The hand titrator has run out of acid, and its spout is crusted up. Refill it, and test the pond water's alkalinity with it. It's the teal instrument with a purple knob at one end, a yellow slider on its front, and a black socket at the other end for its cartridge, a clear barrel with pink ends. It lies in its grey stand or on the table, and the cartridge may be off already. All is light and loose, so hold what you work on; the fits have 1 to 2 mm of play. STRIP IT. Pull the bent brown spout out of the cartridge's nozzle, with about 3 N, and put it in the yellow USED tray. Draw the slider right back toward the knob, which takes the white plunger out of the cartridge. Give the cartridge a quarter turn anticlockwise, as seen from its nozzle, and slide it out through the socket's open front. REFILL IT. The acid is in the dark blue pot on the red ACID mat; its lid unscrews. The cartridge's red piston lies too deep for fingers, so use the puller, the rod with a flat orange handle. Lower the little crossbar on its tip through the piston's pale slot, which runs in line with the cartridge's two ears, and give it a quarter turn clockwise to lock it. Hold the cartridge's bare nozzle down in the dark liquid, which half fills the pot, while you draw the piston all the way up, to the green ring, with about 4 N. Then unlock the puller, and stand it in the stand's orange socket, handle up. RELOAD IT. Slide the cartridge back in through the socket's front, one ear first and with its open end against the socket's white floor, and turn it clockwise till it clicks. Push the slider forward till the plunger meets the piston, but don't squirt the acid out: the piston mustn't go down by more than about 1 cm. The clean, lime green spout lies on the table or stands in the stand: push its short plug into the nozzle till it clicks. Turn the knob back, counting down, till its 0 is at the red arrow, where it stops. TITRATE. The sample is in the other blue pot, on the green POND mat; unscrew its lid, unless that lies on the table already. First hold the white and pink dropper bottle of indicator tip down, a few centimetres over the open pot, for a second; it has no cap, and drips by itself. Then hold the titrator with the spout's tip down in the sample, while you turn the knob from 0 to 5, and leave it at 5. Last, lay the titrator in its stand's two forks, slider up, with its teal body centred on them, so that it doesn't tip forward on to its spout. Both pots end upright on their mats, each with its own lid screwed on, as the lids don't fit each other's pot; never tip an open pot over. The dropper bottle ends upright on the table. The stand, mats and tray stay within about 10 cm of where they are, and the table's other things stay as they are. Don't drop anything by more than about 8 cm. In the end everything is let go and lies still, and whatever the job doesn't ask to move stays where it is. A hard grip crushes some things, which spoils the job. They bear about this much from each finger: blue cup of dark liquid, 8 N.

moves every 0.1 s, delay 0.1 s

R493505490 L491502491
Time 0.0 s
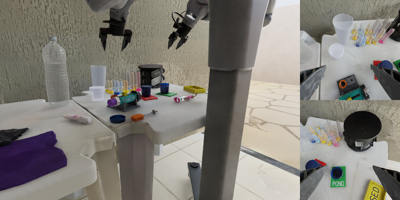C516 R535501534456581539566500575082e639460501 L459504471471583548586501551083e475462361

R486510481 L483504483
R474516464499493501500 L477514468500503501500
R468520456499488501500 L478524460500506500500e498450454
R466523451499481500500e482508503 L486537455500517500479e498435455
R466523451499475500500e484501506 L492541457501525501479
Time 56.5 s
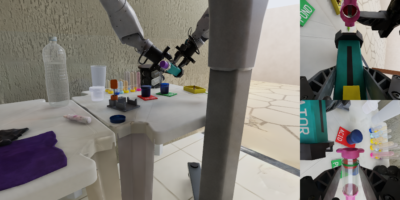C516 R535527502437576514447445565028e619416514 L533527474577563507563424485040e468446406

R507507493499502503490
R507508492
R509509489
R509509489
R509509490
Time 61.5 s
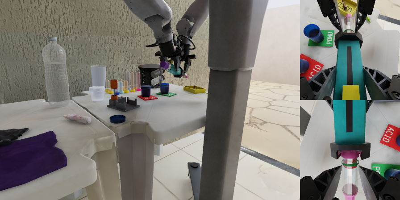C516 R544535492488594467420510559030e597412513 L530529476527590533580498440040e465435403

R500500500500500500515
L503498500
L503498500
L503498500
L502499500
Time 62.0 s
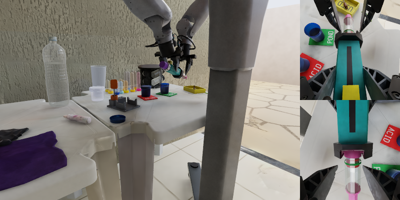C516 R544535492488594467420510559045e598411513 L530529476527591533580498440040e466435403

R501493504
R502486506
R509477512499499500500
R516471516499497501500
R528480522499494503500
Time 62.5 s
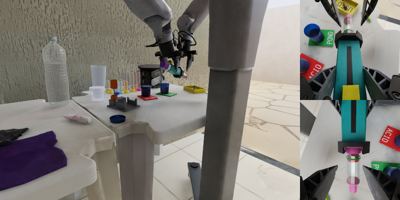C516 R548526497488593465417510555045e604408513 L530529476527590533580498440040e466435403

R538491523498491505500
R546506523496491504487
R546514523496491504487
R546525521497490504492
R545530517496491504500e520526505
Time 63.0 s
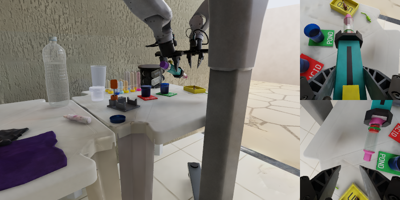C516 R567529507488590459407505538033e615410513 L530529476527590533580498440040e465435403

R543536513496492503500e514531505
R540540511497492503500
R535544507497492502500
R533547504497493502500
R524542498497495501500
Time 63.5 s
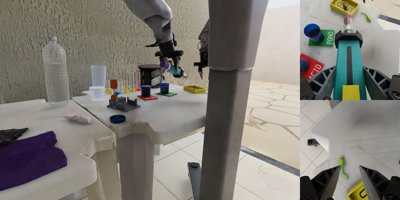C516 R585549513489587453402499522033e618423515 L530529476527590533580498440040e465435403

R516535494498498499500
R507519494
R504507496
hold
hold
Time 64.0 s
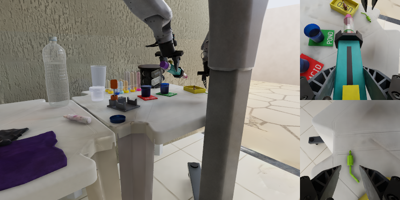C516 R589558511490587451402500520031e615434516 L530529476527590533580498440040e465435403

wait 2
R499512493500499501491
R497523487500498501491
R500523485499499499495
R500518488
R500510494
R500504497
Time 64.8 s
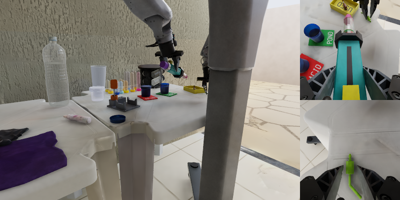C516 R588566506491586450402500519024e613438515 L530529476527590533580498440040e465435403

R500501500500500500476
R500500500500500500476
R500500500500500500487
R500500500500500500487
R500500500500500500487
R500492500
R500484500
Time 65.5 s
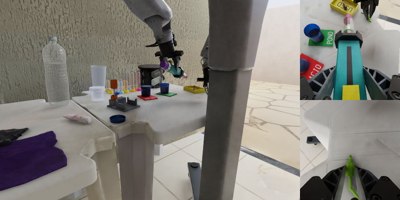C516 R588565506491586450402500518013e613437515 L530529476527590533580498440040e465435403

R495474506
R490469510
R474469520495509503490e505492500
R464472527489517505490e499507500
R459479528487520506490
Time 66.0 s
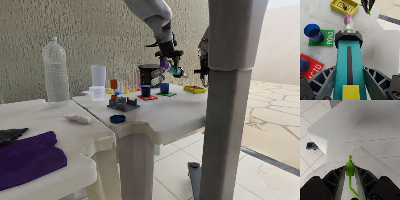C516 R578551512481581444405499531013e614433516 L530529476527590533580498440040e465435403

R458485523487520505490
R461488507487519504490
R466489494487519504490
R478492487492511503490e513506498
R488494486498503501490e514499499
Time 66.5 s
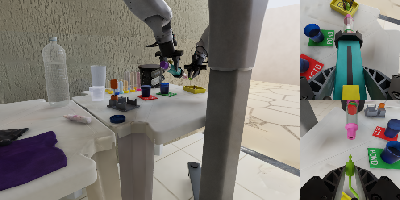C516 R559543514456566438419502559013e613439515 L530529476527590533580498440040e465435403

R493495491
R498496497
hold
hold
hold
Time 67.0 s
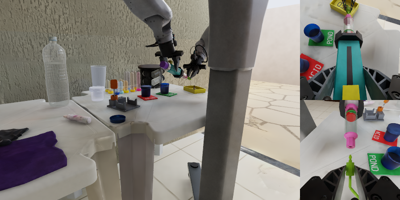C516 R558542512456565439420502560013e615439515 L530529476527590533580498440040e465435403

hold
R498500499500499498490
R497500497500499497490
R495498495
R496497494
R496497494
R496497494
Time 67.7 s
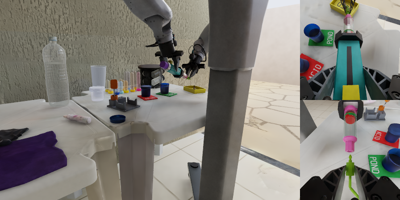C516 R556541510458566438419504559013e615437515 L530529476527590533580498440040e465435403

R496498494
R496498494
R497498495e505500500
R497497495e505501500
R496497495
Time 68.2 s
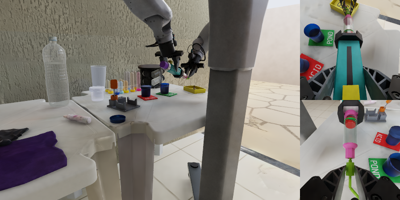C516 R554541507458567439420504559013e615436515 L530529476527590533580498440040e465435403

R495497494
R496497495
R498498498
R499499499
R499499499
